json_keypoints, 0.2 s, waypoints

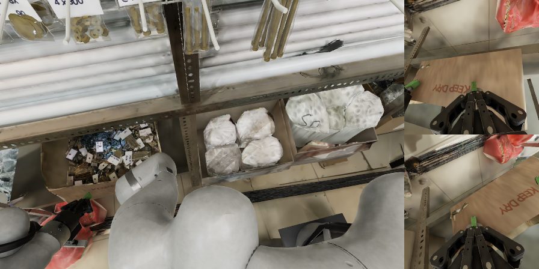R 358 173 114, 54 22 -81, 18 91 37, 0. L 354 403 116, 71 -27 -65, 19 96 -18, 0. Camera 100 -10 1002, 43 -10 -90, -22 -98 0
{"right": {"points": [292.4, 146.2, 211.1, 356.0, 163.5, 110.3, 359.5, 181.8, 117.7]}, "left": {"points": [267.9, 434.8, 193.4, 355.6, 412.9, 113.9, 351.6, 393.1, 117.6]}}

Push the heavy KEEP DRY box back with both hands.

{"right": {"points": [298.5, 146.1, 211.5, 365.6, 162.2, 112.8, 369.2, 180.4, 120.3]}, "left": {"points": [275.9, 435.8, 190.8, 366.1, 413.3, 114.3, 362.5, 394.1, 118.3]}}
